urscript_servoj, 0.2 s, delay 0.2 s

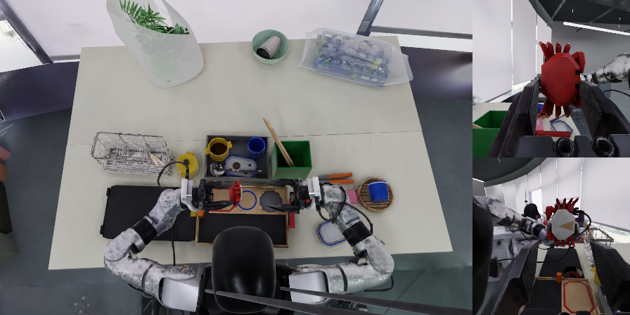R joints -22 -71 25 -14 83 -14 66, 216 -78 236, 2 97 24, 100 -1 -2, 50. L joints -40 65 -52 -15 -84 -30 -54, 221 27 241, -2 -92 40, -100 4 3, 38. Camera -26 20 1103, 37 -1 -93, -3 -100 0
servoj([-0.3826, -1.2466, 0.4308, -0.2523, 1.4505, -0.2430, 1.1451]) # right
rq_move(98) # right
servoj([-0.6928, 1.1376, -0.9161, -0.2628, -1.4673, -0.5188, -0.9509]) # left
rq_move(137) # left

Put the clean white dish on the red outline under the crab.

servoj([-0.3999, -1.3050, 0.4404, -0.1467, 1.2744, -0.2749, 1.2158]) # right
rq_move(130) # right
servoj([-0.7459, 1.4941, -0.8417, -0.2120, -1.6181, -0.3219, -1.1698]) # left
rq_move(255) # left
